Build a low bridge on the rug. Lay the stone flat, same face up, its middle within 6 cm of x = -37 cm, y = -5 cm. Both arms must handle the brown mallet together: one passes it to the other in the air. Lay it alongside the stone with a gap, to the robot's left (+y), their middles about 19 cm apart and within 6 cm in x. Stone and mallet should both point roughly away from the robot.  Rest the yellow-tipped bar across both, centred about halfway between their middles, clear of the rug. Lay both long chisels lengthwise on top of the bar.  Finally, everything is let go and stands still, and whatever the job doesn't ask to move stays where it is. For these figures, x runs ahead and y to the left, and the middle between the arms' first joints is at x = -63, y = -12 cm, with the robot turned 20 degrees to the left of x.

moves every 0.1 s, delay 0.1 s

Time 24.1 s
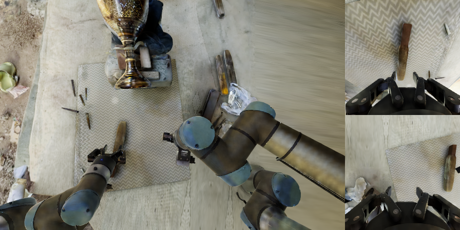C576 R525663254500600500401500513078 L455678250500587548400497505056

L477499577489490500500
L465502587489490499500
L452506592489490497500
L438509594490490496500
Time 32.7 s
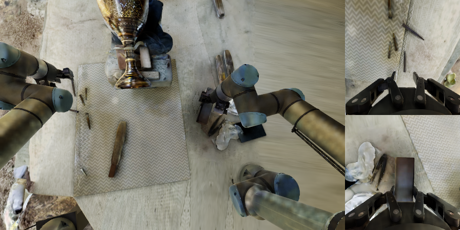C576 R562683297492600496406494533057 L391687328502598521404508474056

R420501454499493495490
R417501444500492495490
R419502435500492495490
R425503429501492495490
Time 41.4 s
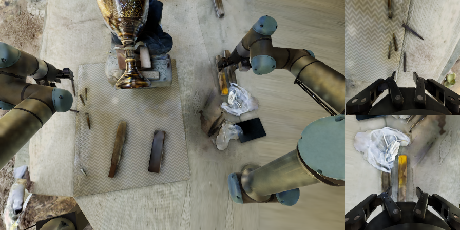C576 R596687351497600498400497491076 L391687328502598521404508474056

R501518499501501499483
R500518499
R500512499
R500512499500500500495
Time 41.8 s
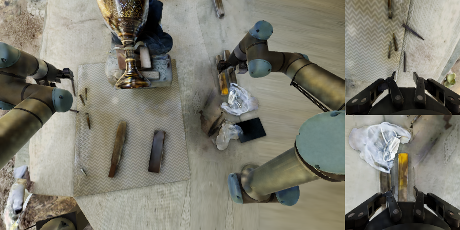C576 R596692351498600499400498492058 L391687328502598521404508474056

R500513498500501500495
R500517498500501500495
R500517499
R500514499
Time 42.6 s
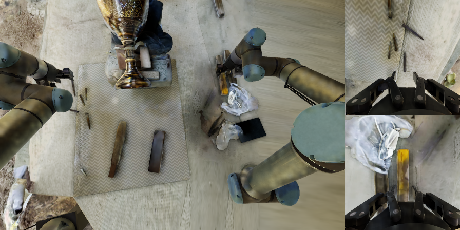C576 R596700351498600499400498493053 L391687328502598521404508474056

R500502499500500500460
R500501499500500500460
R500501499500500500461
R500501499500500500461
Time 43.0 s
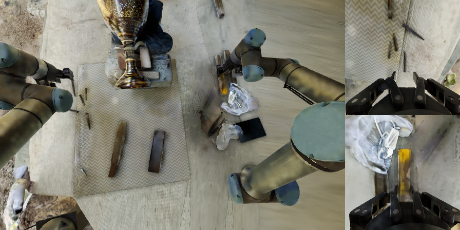C576 R596701351498600499400498493038 L391687328502598521404508474056

R500501499500500500461
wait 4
R500495499
R500489499
R500483499
R500480501
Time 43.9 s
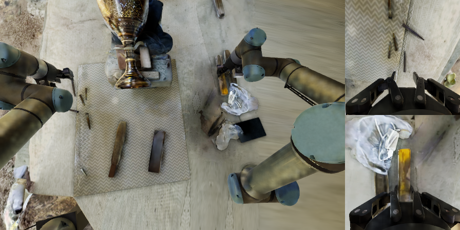C576 R596699350498600498400498493038 L391687328502598521404508474056

R500481501
R500482501
R500482501
R500481501
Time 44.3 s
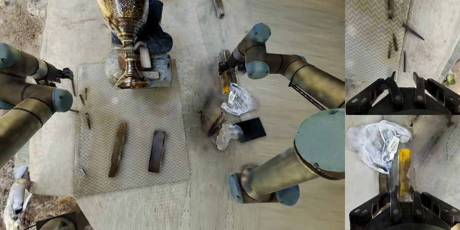C576 R596693350498600498400498493038 L391687328502598521404508474056

R500480501
R500482501
R500488501
R500494501
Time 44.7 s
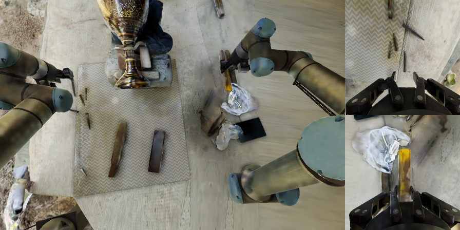C576 R596687350498600499400498493038 L391687328502598521404508474056

R500497501
R500498501
R500498501
hold
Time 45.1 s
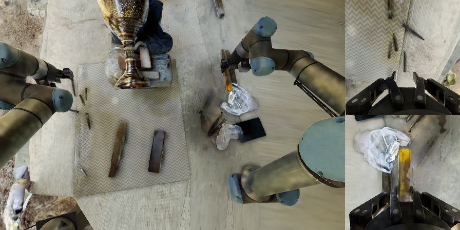C576 R596687351498600499400498493038 L391687328502598521404508474056

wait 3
R485497488500497500490
R449490455500489500490
R410484408500479499490
R430487425500483499490
R431489405501480499490
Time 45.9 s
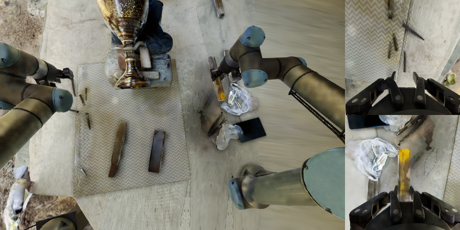C576 R577682332499600499403499478038 L391687328502598521404508474056

R438493387500478500490
R445494398500480500490
R468498418500484500490
R482501444500489500490
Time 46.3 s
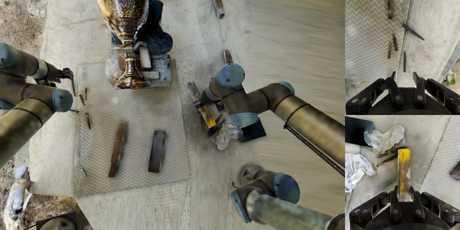C576 R556679298500600499410499455038 L391687328502598521404508474056

R485501451500491500490
R497500488
R500501499
hold
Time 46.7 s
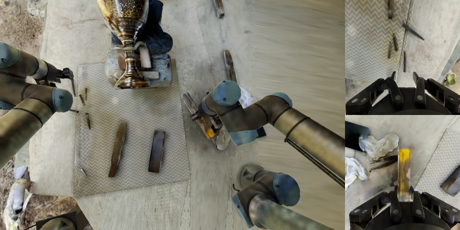C576 R552679285499600499415499448038 L391687328502598521404508474056

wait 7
R493499499500497500490
R471497496500489500490
R440493490501478499490
R411492479501469499490
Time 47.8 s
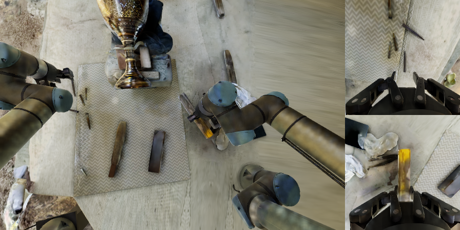C576 R546679284500600499419499441038 L391687328502598521404508474056

R393493464501463499490
R384496447500459499490
R386499432501459499490
R399502426501463499490
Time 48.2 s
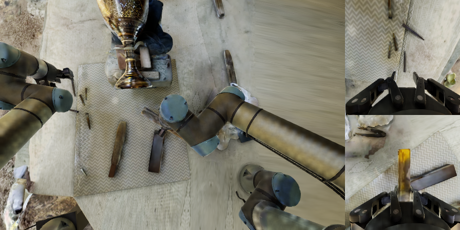C576 R508677269501600501454501411038 L391687328502598521404508474056

R422503431501471500490
R451502452500481500490
R478501477500492500490
R494500495
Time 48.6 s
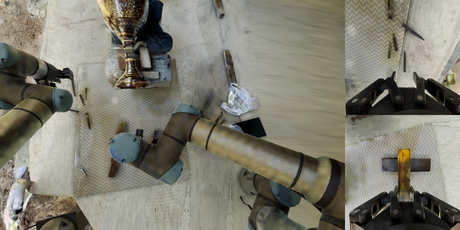C576 R482678247501600502486502401038 L391687328502598521404508474056

hold
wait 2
R500505501
R500511500
R500516500
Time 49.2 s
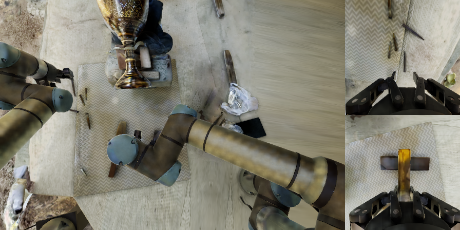C576 R482679247501600502487502401038 L391687328502598521404508474056

R500515500
R501512500
R501510500
R501508500
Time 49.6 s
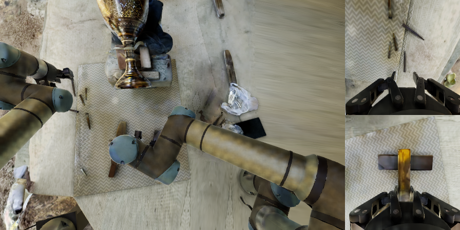C576 R482684247501600502487502401038 L391687328502598521404508474056

R500507500
R501504500500500500516
R501502500500500500516
R501501500500500500516
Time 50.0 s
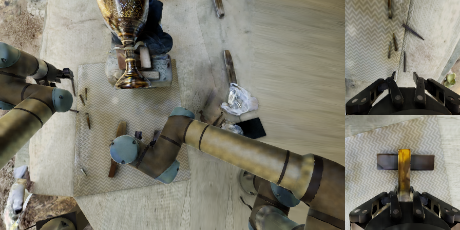C576 R482686247501600502487502401040 L391687328502598521404508474056

R500500500500500500514
hold
hold
hold
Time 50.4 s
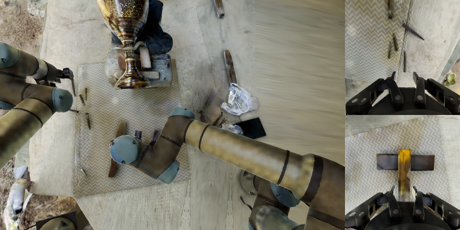C576 R482686247501600502487502401055 L391687328502598521404508474056

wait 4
R500494500
R500488500
R500482500
R500485501
R500485501500500500525
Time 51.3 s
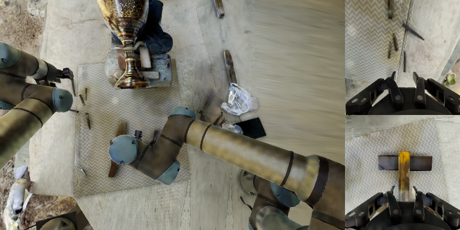C576 R482682247502600502487502401055 L391687328502598521404508474056

R499484501500500500525
R499481500500500500525
R499486500500500501513
R500492500
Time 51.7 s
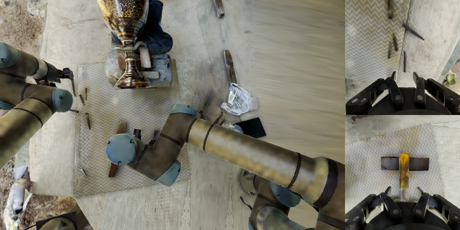C576 R482677247502600502487502401079 L391687328502598521404508474056

R500497500
hold
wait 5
R506496504
R523488513500504500500
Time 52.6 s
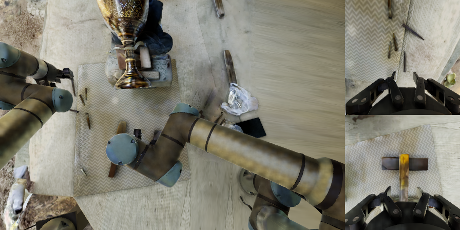C576 R482676247501600502487502401080 L391687328502598521404508474056

R548476525500509500500
R573468531500514500500
R592465531499517500500
R603469524499519500500
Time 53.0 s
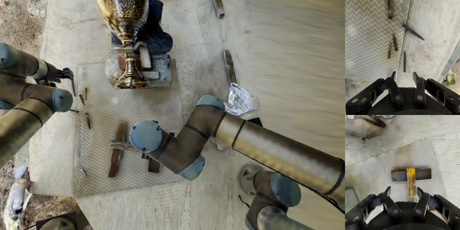C576 R501667255501600501475502403080 L391687328502598521404508474056

R607475515499520501500
R603484504500520501500
R593492495500518501500
R577500489500516500500
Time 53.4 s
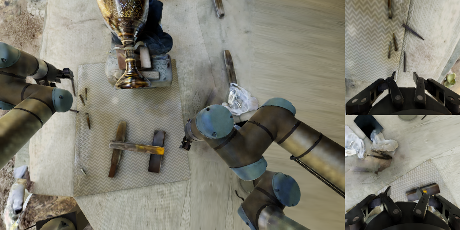C576 R538659260500600500452500412080 L391687328502598521404508474056

R557504488499512500500
R534504491499508500500
R515502495500504500500
R504501498
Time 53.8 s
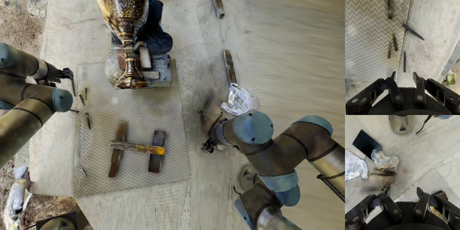C576 R557659257500600500440500420080 L391687328502598521404508474056

hold
hold
hold
L500506500496500501484
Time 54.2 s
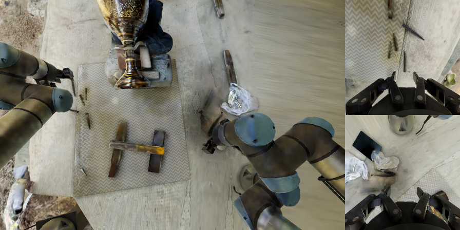C576 R558659256500600500439500420080 L391687328502598521404508474056

L501512500491500501484
L501513501491500501484
L501514501491500501480
L500515500491500502482
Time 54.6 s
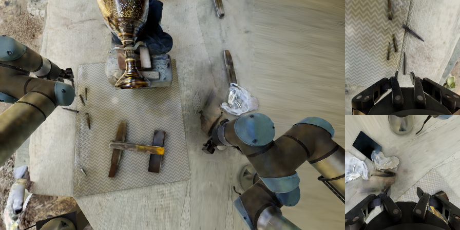C576 R558659256500600500439500420080 L391691328501599513404505473040

L501514501490500502483
L501514500494500501493
L501515501497500500500
L500517500
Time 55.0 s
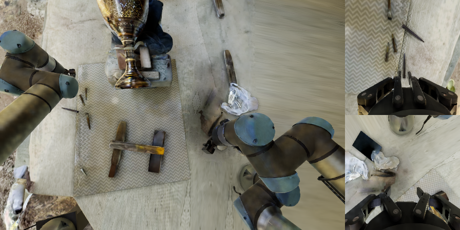C576 R558659256500600500439500420080 L391696328500600503404500473021

L500513500
L500509500
L500509500
L500508500
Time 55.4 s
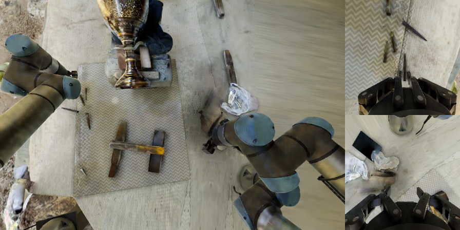C576 R558659256500600500439500420080 L391700328500600502404500473020

L500506500
L500503499499500500480
L499503499499500500480
L500501500499500500481
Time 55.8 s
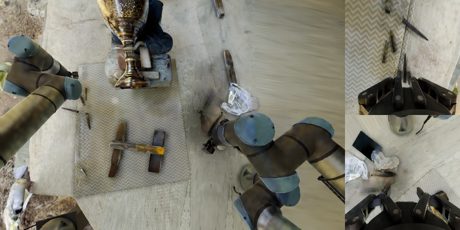C576 R558659256500600500439500420080 L391702328500600502404500473014

L500500501500500500491
L500501500500500500492
L499501500500500500492
hold
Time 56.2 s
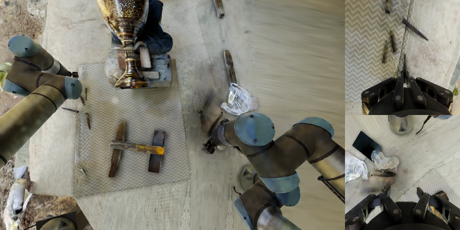C576 R558659256500600500439500420080 L391702328500600502404500473009

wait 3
L500494500
L500488500
L500483500
L500481501
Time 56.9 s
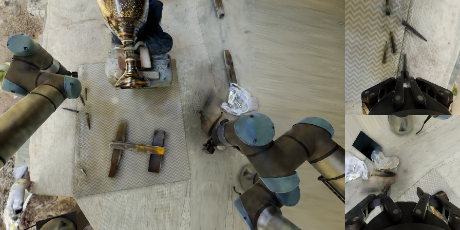C576 R558659256500600500439500420080 L391700328500600501404500473009

L500485501
L500484501
L500483501
L500480501
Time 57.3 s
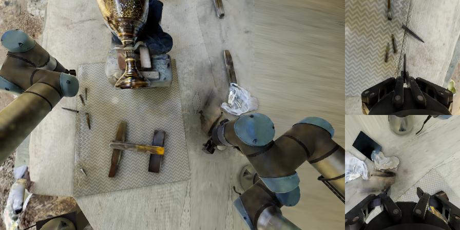C576 R558659256500600500439500420080 L391695328500600501404500473009

L500481501
L500486501
L500491501
L500496501
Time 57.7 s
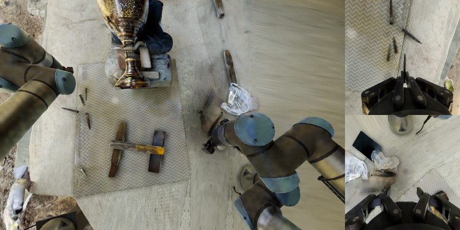C576 R558659256500600500439500420080 L391690328500600501404500473009

L500497501
L500497501
L500497501
L500498500
hold
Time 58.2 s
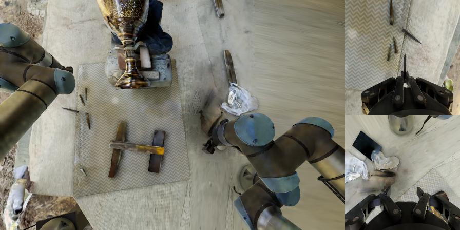C576 R558659256500600500439500420080 L391689328500600501404500473009

hold
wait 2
L506498496500503500492
L521493487500512500492
L543487472500524500492
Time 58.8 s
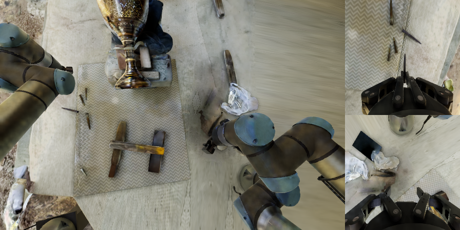C576 R558659256500600500439500420080 L392688327500600501403500475009

L560482457500535500492
L568480444500542499492
L567480437501546499492
L561483434501545499492
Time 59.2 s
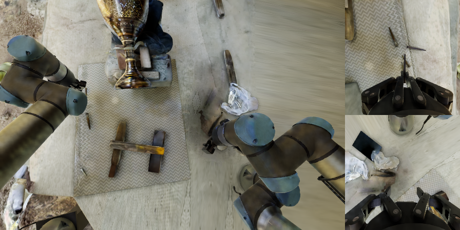C576 R558659256500600500439500420080 L413682311501600501402500518009

L551487438501541500492
L538491448500533500492
L524495466500522500492
L510498484500510500492
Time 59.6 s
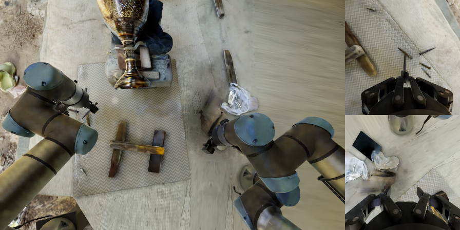C576 R558659256500600500439500420080 L430678290502600502421501562009

L503500496
hold
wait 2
L508500495500504500492
L527498483500514500492
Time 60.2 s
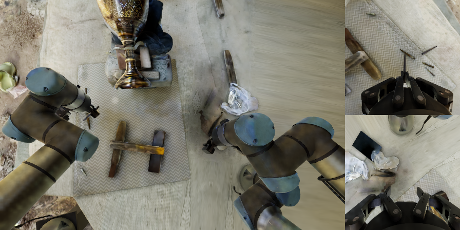C576 R558659256500600500439500420080 L431677288502600502425500566009

L550495465500529500492
L568493447500541500492
L573492433500548499492
L570493427500550499492
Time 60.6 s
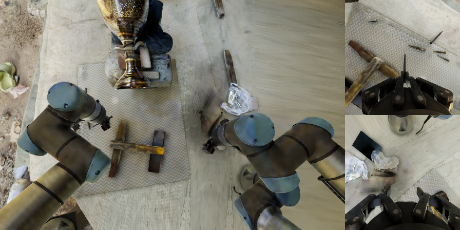C576 R558659256500600500439500420080 L449676274503600501455500589009

L559494428500547499492
L545496439500539500492
L527498459500526500492
L512499481500512500492
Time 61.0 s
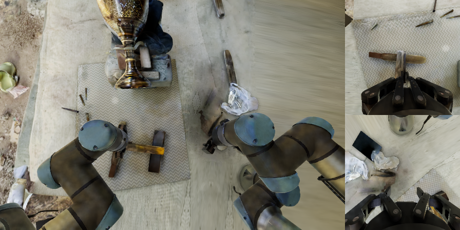C576 R558659256500600500439500420080 L470673250504600499508500600009

L502500495
hold
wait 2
L500506500
L500512499
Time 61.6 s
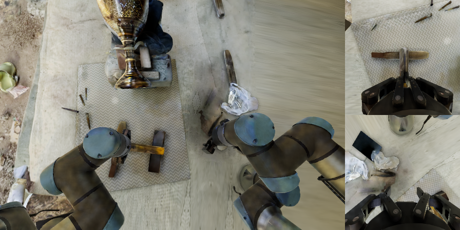C576 R558659256500600500439500420080 L471673247504600499515500599009

L500517499
L500513499
L501510499
L501508499
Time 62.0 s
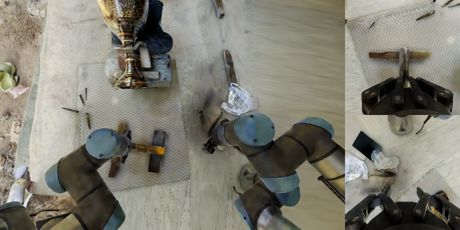C576 R558659256500600500439500420080 L471678247504600499514500599009

L500508499
L500506500
L500504500500500500514
L500502500500500500513
